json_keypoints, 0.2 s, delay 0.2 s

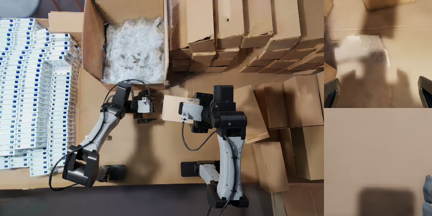R 254 -170 287, 22 40 -89, 97 -15 18, 94. L 294 -15 106, -1 -82 -57, -100 1 0, 98. Camera 170 -47 1101, 12 -1 -99, -4 -100 0
{"right": {"points": [227.5, -218.4, 393.8, 199.0, -161.9, 277.0, 309.8, -179.0, 297.2]}, "left": {"points": [295.4, 83.6, 174.9, 235.4, -13.9, 105.9, 353.1, -15.6, 106.4]}}

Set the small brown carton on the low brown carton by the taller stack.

{"right": {"points": [195.9, -231.6, 476.9, 207.3, -163.6, 364.1, 303.5, -195.8, 408.9]}, "left": {"points": [295.3, 83.6, 175.0, 235.2, -13.9, 105.9, 353.4, -15.6, 106.5]}}
